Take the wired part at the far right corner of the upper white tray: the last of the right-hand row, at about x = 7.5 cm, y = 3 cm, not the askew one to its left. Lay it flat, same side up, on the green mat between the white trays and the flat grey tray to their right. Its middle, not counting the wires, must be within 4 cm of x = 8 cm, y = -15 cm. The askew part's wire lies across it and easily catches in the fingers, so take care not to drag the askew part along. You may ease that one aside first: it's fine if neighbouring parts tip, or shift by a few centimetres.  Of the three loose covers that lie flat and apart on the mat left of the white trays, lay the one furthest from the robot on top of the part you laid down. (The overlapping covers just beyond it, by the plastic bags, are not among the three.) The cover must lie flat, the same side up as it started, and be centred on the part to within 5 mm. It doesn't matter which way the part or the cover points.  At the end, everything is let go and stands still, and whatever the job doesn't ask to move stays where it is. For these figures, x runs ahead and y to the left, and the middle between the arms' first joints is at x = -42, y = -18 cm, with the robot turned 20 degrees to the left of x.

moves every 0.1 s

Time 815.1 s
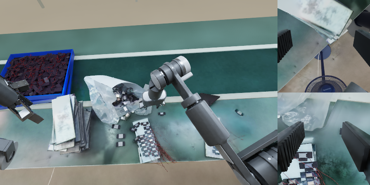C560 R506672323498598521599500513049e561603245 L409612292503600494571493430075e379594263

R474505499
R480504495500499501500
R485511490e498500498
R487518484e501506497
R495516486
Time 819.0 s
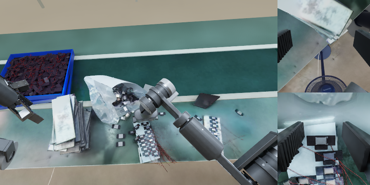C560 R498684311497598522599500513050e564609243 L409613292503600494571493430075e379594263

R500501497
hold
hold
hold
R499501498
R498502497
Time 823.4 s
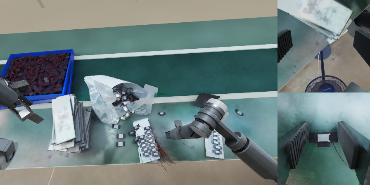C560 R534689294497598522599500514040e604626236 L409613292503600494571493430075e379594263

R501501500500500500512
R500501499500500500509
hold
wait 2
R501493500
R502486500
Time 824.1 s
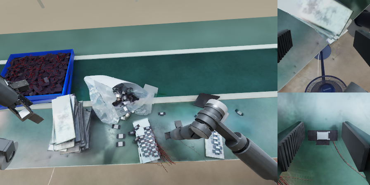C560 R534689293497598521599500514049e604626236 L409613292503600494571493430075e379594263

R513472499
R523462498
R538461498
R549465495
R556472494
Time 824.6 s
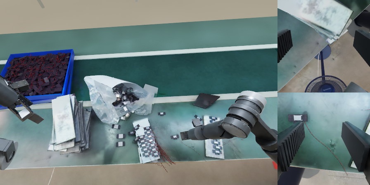C560 R550671288497598521599500515049e618620238 L409613292503600494571493430075e379594263

R556477494
R548484494
R540488495
R527493496e529487495
R518496498e522487498
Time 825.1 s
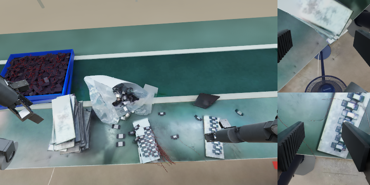C560 R569664284497598521599500514049e636616233 L409613292503600494571493430075e379594263

R510497500
R504499501
hold
hold
L505503501500502499500
L509507503501504498500
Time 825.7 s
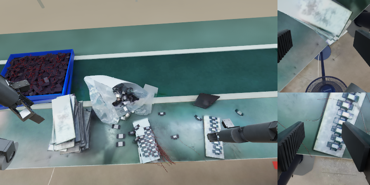C560 R571663284497598521599500514049e638614233 L411613292505600494570493429075e379595263

L519517505502508497500e489505495
L527525506502511496500e489509494
L532534507503514496500
L542540509504516494500
L546544508503518493460
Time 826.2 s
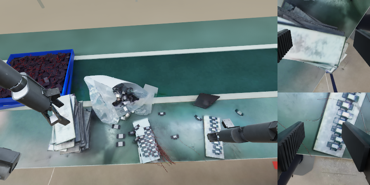C560 R571663284497598521599500514049e638614233 L429629297514599498549492413070e378603260

L547545508503520493460
L545546508504520492469
L544546507504520492488
L540547506504520493500
L538546506503519493500
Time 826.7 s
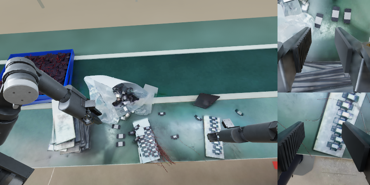C560 R571663284497598521599500514049e638614233 L452652301528596498511495401031e382615254

L528543504502516493500
L521540502503515494500
L514542501502512496500
L511544500501509497500
L508539499500504498500
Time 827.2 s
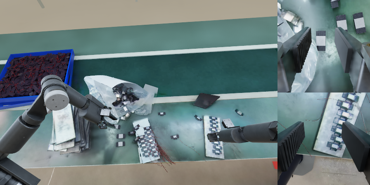C560 R571663284497598521599500514049e638614233 L462671303536593495488500401031e383623249

L505533499500501499500
L502522499
L500514498
L500507499
L500502500
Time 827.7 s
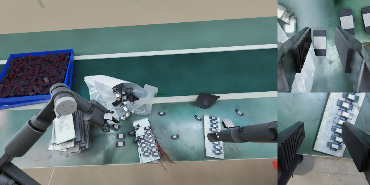C560 R571663284497598521599500514049e638614233 L463681302537593495487500401031e384627246

hold
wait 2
L504505501
L507509503
L507511502
L505512502
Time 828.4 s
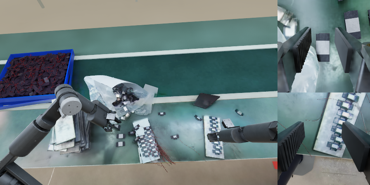C560 R571663284497598521599500514049e638614233 L465685304537593495487500401031e385627246

L503511501
L502508500
L501504499499500500483
L500501499499500500483
L500500500500500500488
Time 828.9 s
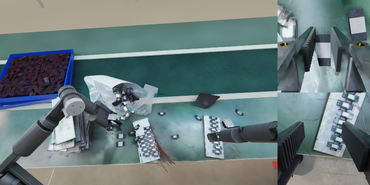C560 R571663284497598521599500514049e638614233 L466688304537593495487499401019e387628246

hold
L500500500500500500495
L500500500500500500495
L500500500500500500505
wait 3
L503497498
L506495495
L510491494
L512488493
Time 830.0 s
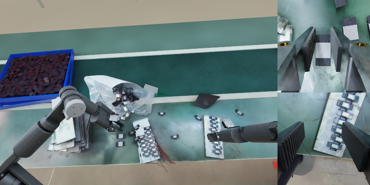C560 R571663284497598521599500514049e638614233 L468685301537593494487499401019e388628246

L513483495
L512479496
L523480494501498500500
L535483492501496500500
L551488486500495500500
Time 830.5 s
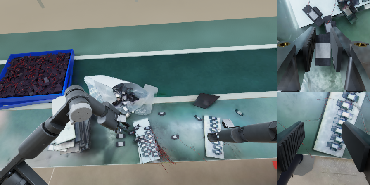C560 R571663284497598521599500514049e638614233 L480677298536593496492499400019e396627247

L561491483500493500500
L567495482500492499500
L567498482500492499500
L563502486500492499500
L560505489500493499500e538493500
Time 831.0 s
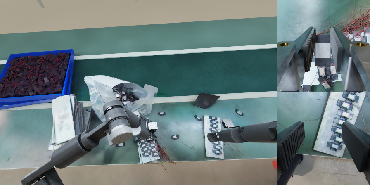C560 R571663284497598521599500514049e638614233 L509676290537593502508499400019e416628245

L548508494500495500500e529490502
L537509499501497501500
L524507500
L516505499
L507502501
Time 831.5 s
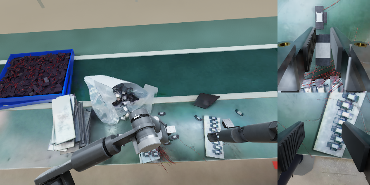C560 R571663284497598521599500514049e638614233 L526680288536593504514499401019e428625245

L502500500
hold
hold
L505501502
L510502503
L520504504
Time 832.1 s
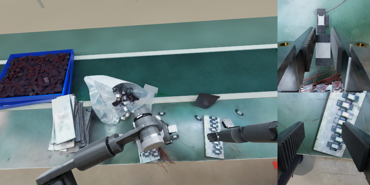C560 R571663284497598521599500514049e638614233 L529681289536593505514499401020e430623245

L527506505
L525505504e516483507
L520504503e508479512
L510505504
L505505504
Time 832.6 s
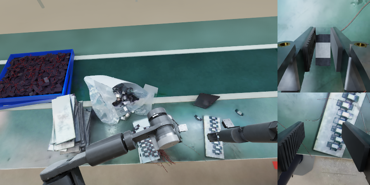C560 R571663284497598521599500514049e638614233 L539684291536593505514500401020e437616248

L503505501
L500505501
L500503500
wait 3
L500501499
L500502498
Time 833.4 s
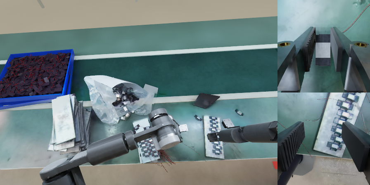C560 R571663284497598521599500514049e638614233 L540686291536593505514500401020e437615249

L500501498500499500515
L500500499500500500515
L500500499500500500512
hold
hold
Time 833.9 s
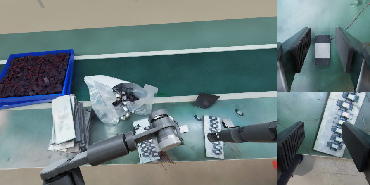C560 R571663284497598521599500514049e638614233 L540686290537593505514500401032e437616249

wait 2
L499495500
L498489500
L491480499
L484473498e489505501
L481475498e487507500
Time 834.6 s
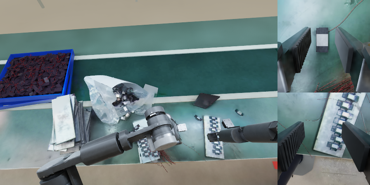C560 R571663284497598521599500514049e638614233 L536677289536593505514500401032e434616250

L483480497
L486488499
L490493500
L495497500
hold
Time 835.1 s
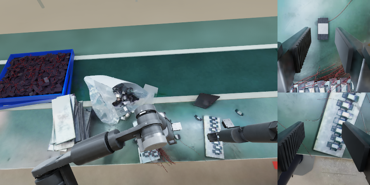C560 R571663284497598521599500514049e638614233 L531672289536593505514500401032e429617250

hold
hold
hold
hold
hold
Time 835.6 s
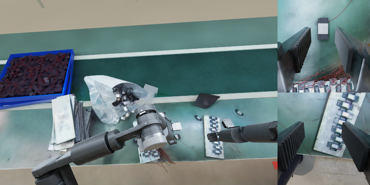C560 R571663284497598521599500514049e638614233 L531672289536593505514500401032e429617250

hold
hold
hold
hold
hold
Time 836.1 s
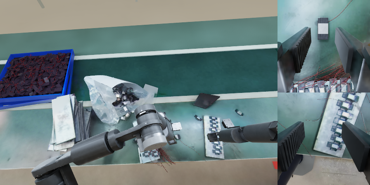C560 R571663284497598521599500514049e638614233 L531672289536593505514500401032e429617250

hold
hold
